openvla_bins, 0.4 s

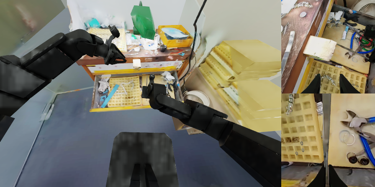R 40 6 527, -21 14 97, 97 11 20, 4. L -89 -180 410, 71 7 70, 33 85 -42, 24. Base. Camera 567, 0 -52 -85

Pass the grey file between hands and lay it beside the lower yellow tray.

125 125 101 146 74 127 0 128 151 133 99 168 107 70 128 128 128
